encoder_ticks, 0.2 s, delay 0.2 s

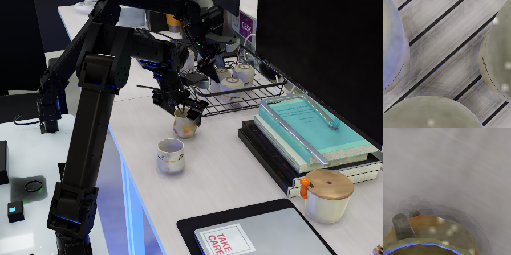R joints 49 121 96 -41 9 18, 352 51 53, 37 19 -91, 48 -88 1, 87. L joints 2 133 117 -51 21 39, 542 265 67, 38 -33 -86, -66 -75 0, 68. Camera -10 -1026 674, 29 82 -50, 94 -33 0
2600,3428,3144,1578,2149,2248,87,2069,3561,3377,1470,2283,2493,68

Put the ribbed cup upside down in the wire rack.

2598,3430,3144,1584,2138,2240,47,2068,3560,3357,1485,2279,2488,83
